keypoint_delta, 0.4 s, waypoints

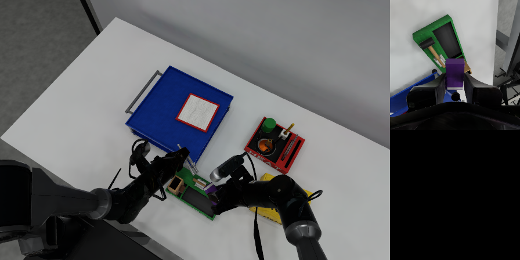R 60 684 110, -55 82 15, -71 -37 -59, 27. L -32 664 215, 57 43 70, -51 85 -10, 7. Camera 835, 0 92 39, 100 0 0

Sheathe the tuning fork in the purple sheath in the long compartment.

R500500500481490484519510516 L511511490503488505495500503
